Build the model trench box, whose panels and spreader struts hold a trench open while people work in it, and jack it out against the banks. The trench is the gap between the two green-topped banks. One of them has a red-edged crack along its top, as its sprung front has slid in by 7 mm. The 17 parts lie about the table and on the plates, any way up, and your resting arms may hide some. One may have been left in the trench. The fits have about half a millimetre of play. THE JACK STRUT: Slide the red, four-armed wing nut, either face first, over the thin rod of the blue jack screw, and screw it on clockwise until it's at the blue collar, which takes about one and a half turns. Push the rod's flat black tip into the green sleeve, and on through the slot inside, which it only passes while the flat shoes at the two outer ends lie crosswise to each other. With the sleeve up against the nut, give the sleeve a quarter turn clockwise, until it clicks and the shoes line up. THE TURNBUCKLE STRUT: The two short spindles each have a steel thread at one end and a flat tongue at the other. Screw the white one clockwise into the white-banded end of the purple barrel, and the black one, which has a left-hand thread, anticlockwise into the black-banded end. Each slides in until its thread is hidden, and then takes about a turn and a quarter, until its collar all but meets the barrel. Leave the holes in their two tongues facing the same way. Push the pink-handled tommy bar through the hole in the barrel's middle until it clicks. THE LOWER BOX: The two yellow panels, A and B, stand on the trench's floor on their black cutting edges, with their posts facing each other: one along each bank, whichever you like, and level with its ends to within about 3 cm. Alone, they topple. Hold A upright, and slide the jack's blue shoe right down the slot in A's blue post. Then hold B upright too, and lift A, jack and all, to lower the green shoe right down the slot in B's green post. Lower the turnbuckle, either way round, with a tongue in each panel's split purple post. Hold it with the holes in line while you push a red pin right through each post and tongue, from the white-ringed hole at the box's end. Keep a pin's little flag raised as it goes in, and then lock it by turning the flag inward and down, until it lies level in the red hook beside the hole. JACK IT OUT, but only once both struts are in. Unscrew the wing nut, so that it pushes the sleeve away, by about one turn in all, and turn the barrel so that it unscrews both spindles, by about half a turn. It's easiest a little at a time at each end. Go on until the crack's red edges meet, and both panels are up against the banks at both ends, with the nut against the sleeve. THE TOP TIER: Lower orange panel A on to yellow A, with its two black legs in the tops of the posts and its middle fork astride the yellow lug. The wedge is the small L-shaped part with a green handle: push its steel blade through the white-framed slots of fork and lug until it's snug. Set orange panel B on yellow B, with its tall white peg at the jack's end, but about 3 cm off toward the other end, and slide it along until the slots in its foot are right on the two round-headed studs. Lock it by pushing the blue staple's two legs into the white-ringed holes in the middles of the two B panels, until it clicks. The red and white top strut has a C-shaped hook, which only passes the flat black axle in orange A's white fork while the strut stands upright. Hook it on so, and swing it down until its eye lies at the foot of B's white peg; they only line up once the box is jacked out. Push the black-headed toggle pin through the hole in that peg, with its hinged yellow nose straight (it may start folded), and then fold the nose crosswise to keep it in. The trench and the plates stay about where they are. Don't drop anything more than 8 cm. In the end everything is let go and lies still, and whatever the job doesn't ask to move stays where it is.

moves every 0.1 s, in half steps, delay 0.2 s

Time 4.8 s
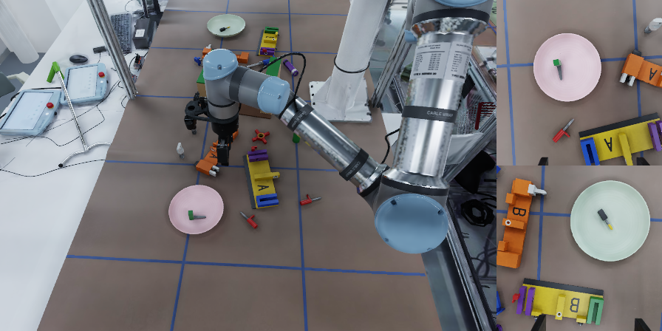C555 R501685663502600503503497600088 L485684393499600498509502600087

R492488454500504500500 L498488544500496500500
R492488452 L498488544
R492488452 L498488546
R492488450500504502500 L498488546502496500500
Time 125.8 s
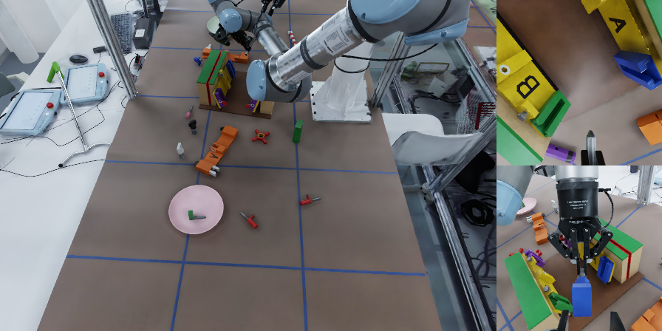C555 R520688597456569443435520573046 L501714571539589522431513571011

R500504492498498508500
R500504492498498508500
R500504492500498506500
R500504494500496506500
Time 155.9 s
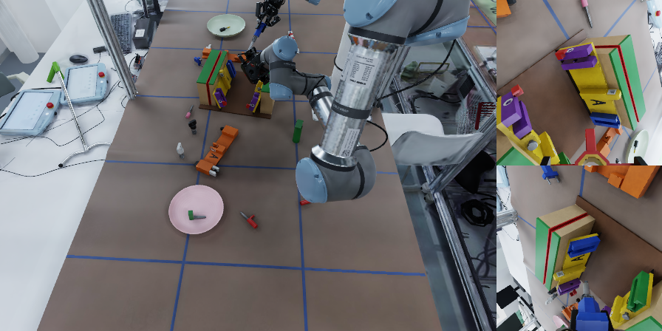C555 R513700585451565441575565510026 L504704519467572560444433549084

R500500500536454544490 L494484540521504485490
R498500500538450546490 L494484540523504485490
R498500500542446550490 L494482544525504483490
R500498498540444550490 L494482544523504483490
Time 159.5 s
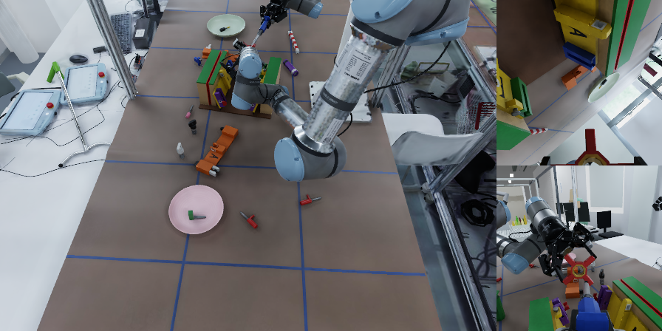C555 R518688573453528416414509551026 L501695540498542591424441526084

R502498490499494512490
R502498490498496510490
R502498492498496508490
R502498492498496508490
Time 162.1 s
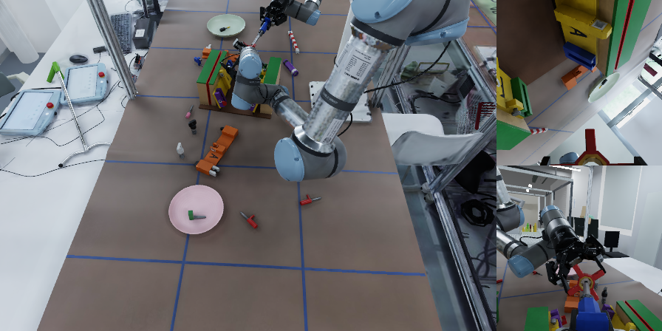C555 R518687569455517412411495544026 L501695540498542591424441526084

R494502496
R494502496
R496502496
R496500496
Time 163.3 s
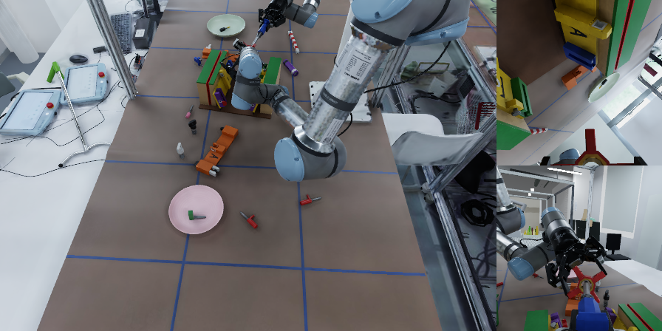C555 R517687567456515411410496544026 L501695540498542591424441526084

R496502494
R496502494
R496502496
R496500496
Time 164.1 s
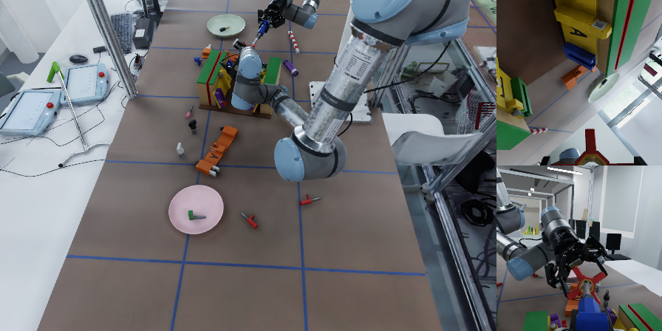C555 R516688566456515411410496544026 L501695540498542591424441526084

R494502492
R494502492
R494502494
R496502494
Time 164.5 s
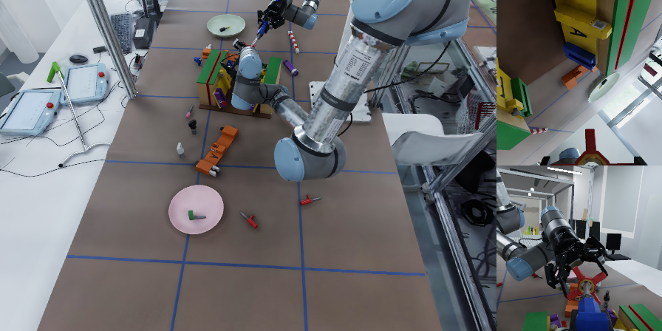C555 R516688565456515411410496544026 L501695540498542591424441526084

R496502494
R496500494
R496500494
R496502494
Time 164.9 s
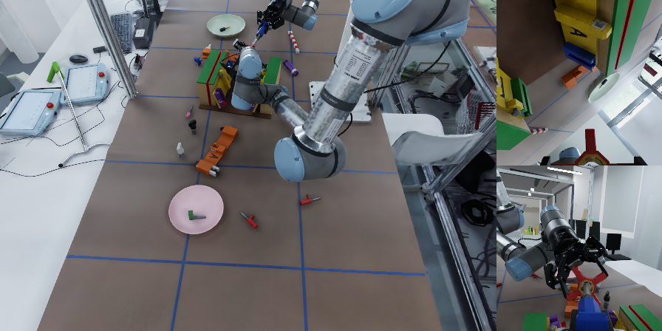C555 R515688564456515411410496544026 L501695540498542591424441526084

R496502494
R496502494
R496502494
R494502494
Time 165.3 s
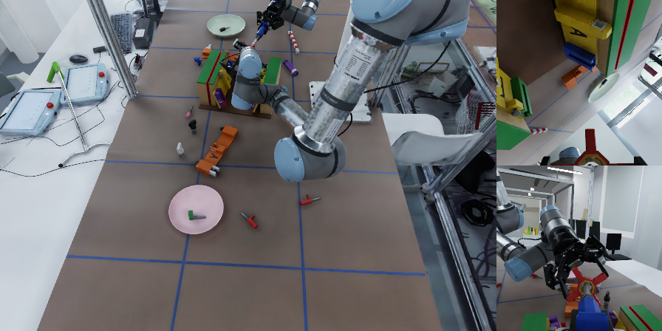C555 R515688563456515411410496544026 L501695540498542591424441526084

R494502494
R494502494
R496502492
R496502492
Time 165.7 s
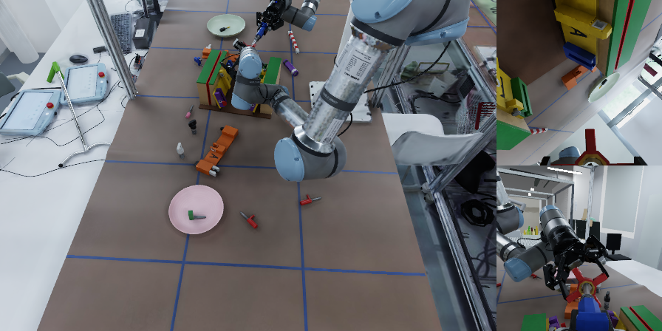C555 R514688562456515411410496544026 L501695540498542591424441526084

R496500494
R496502494
R496502494
R496502494
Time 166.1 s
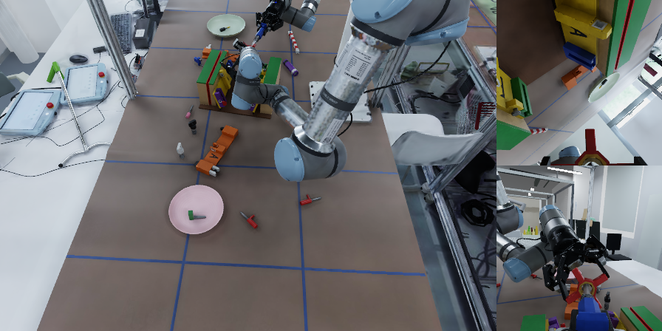C555 R514689561456515411410496544026 L501695540498542591424441526084

R496502494
R494502494
R494502494
R494502494
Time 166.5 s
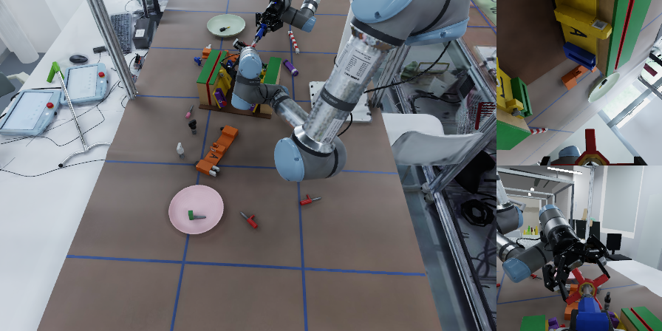C555 R514689560456515411410496544026 L501695540498542591424441526084

R496502494
R496502494
R496502494
R496502494
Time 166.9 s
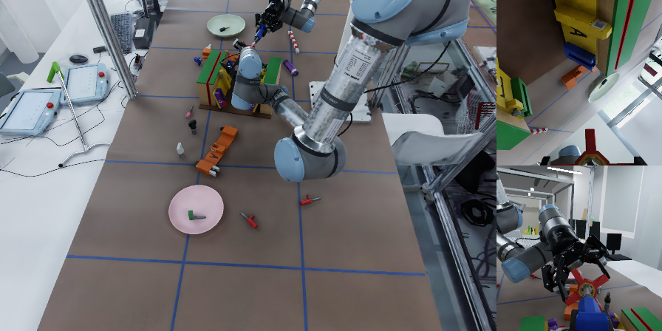C555 R513689560456515411410496544026 L501695540498542591424441526083

R496502494
R496502494
R496502494
R494502494
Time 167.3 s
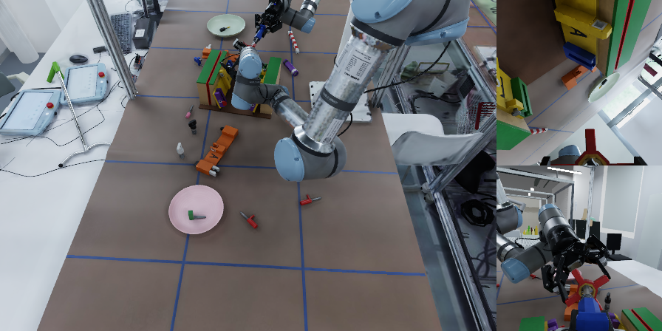C555 R513689559456515411410496544026 L501695540498542591424441526083

R494502494
R494502492
R494502492
R496502492
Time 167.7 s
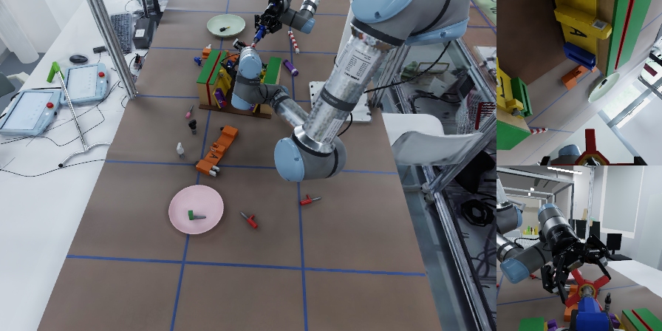C555 R512689558456515411410496544026 L501695540498542591424441526083

R496502494
R496502494
R496500494
R496500494
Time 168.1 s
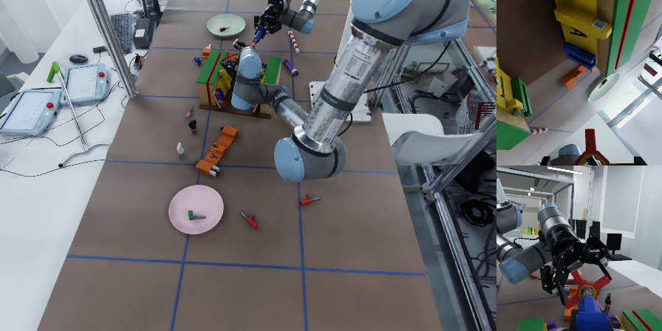C555 R512690557456515411410496544026 L501695540498542591424441526083

R496502494
R496502494
R494502494
R494502494
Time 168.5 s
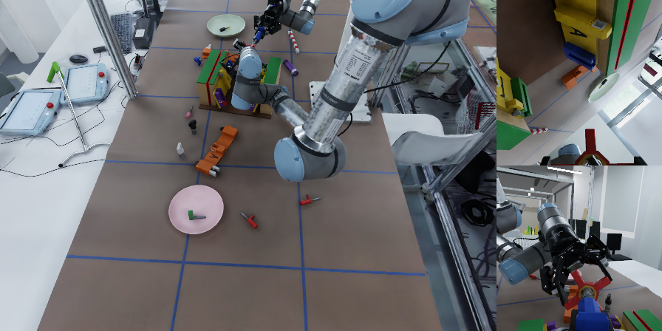C555 R512690556456515411410496544026 L501695540498542591424441526083

R494502494
R494502494
R496502494
R496502494
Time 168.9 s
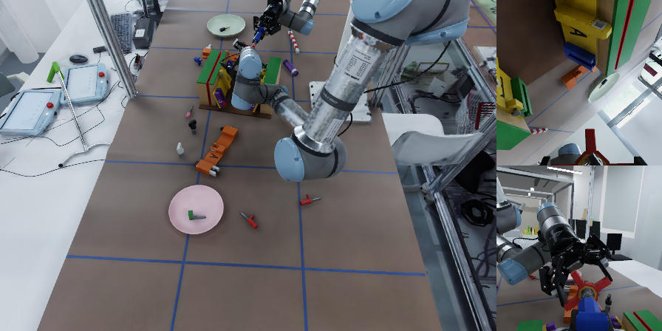C555 R511690555456515411410496544026 L501695540498542591424441526083

R496502494
R496502494
R496502494
R496502494
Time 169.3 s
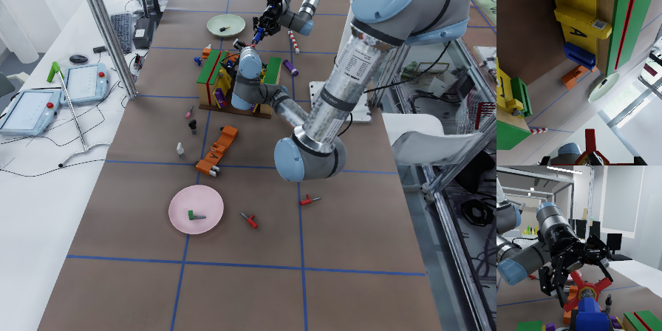C555 R511690555456515411410496544026 L501695540498542591424441526083

R496502494
R494502494
R494502494
R494502494
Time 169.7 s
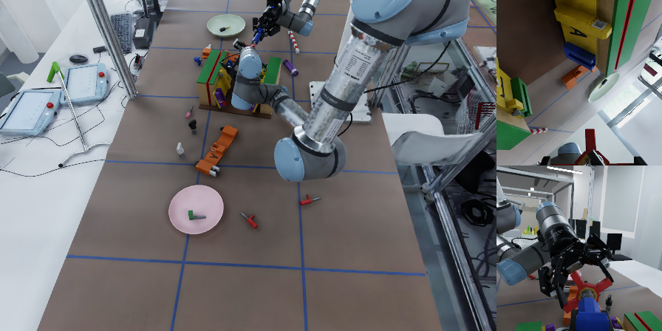C555 R510690554456515411410496544026 L501695540498542591424441526083

R494502494
R496502494
R496502494
R496502492
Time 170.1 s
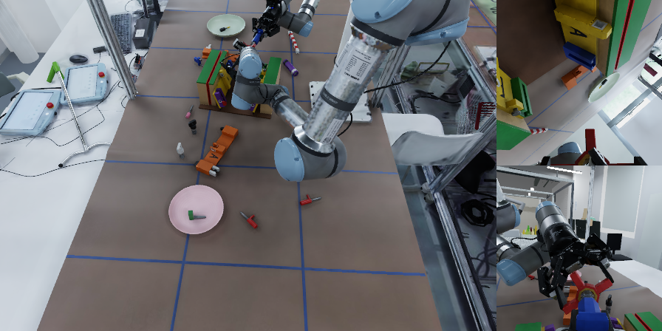C555 R510690553456515411410496544026 L501695540498542591424441526083

R496502494
R496502494
R496502494
R496502494
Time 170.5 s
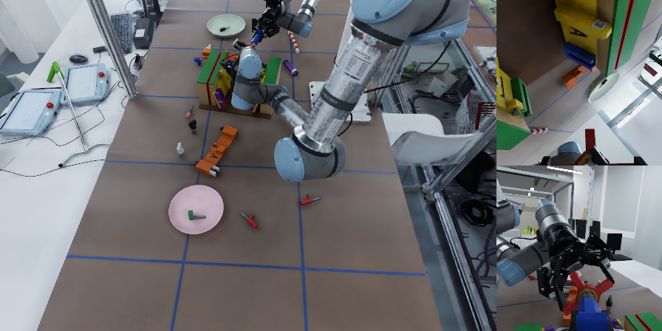C555 R509691552456515411410496544026 L501695540498542591424441526083

R496502494
R494502494
R494502494
R494502494
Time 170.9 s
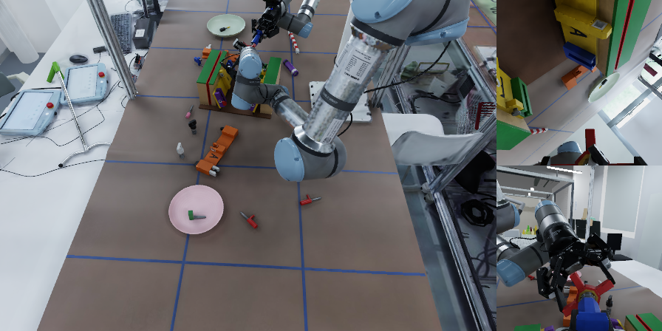C555 R509691551456515411410496544026 L501695540498542591424441526083

R494502492
R496502492
R496502492
R496500494
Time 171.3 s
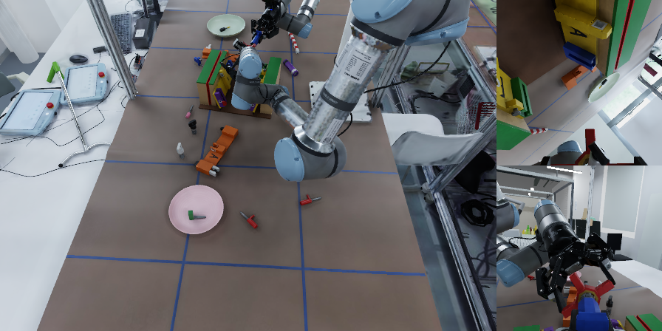C555 R508691551456515411410496544026 L501695540498542591424441526083

R498500496
hold
hold
hold
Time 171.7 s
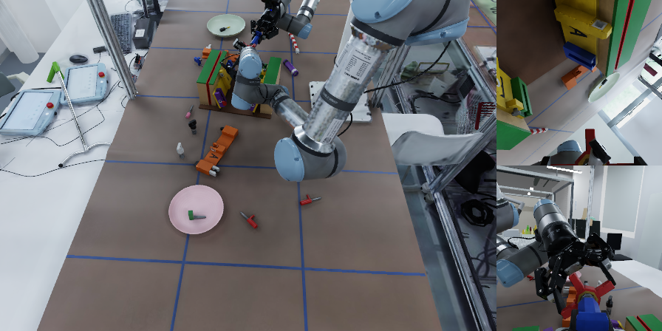C555 R508691550456516411410496544026 L501695540498542591424441526083

R498500500480508459490
R498500500460516418490
R498500498440522379490
R498500498427528353490
R496500498421530339490
R496500496416532332490
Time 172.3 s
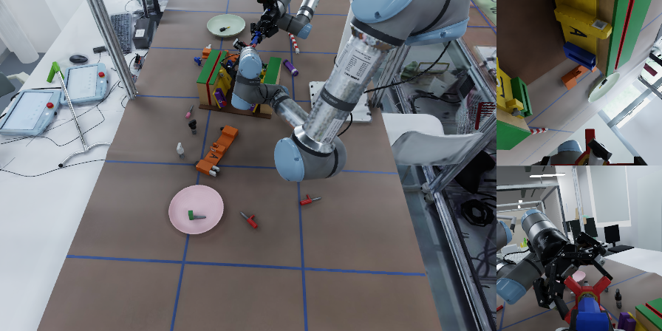C555 R508691550456516412416527547026 L501695540498542591424441526083

R496502496414534326490
R496502496412534320490
R496502496409536314490
R496502496405538308490
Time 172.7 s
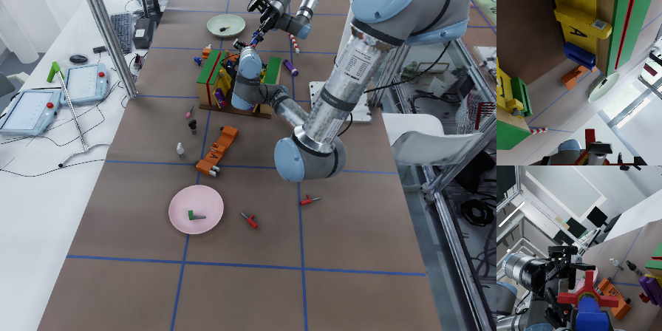C555 R508691549456516412456582537026 L501695540498542591424441526083

R496502496403538302490
R496502496401540298490
R496504496398540292490
R498504496394542287490
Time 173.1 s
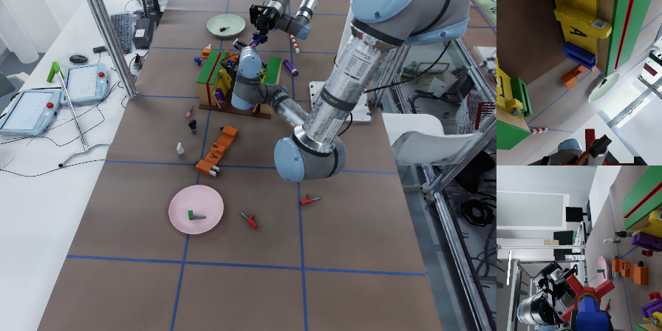C555 R507691549455517412518598509026 L501695540498542591424441526083

R498504494392542281490
R498504494390544275490
R500504496387544271490
R500502496383546265490
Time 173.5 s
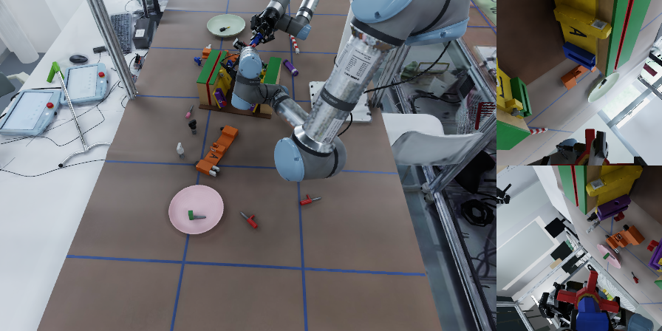C555 R507691548456518412571566477026 L501695540498542591424441526083

R500502496381546259490
R502502498379548253490
R502502498376548247490
R502502498374548244490
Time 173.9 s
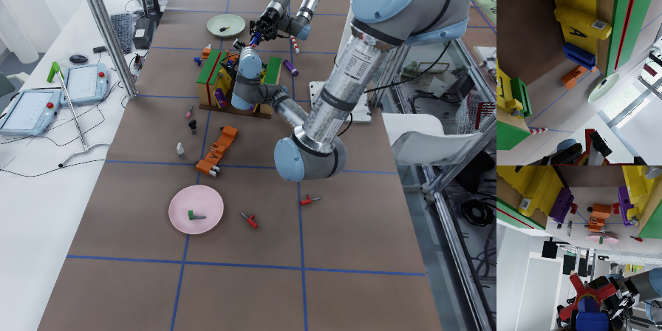C555 R507691548456518412590511457026 L501695540498542591424441526083

R502500498370550238490
R502500498368550232490
R502500496365552226490
R500500496363554222490
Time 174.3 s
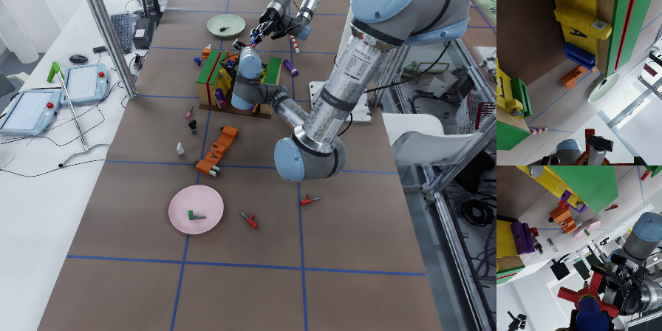C555 R507692548457518412569444455026 L501695540498542591424441526083

R500500496359554216490
R500500494357556210490
R498500494354556204490
R498500494352558198490
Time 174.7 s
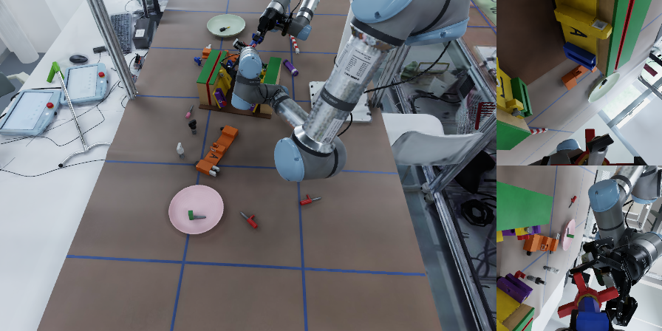C555 R507692547457517411507403478026 L501695540498542591424441526083

R498500492348558195490
R498500494346560189490
R496500494343560183490
R498500494341562177490
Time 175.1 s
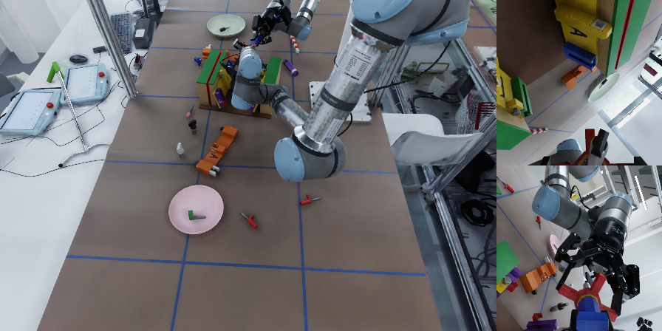C555 R507692547457517411446416510026 L501695540498542591424441526083

R498500496337562171490
R498500496334564165490
R498500498332566161490
R498500498330566155490
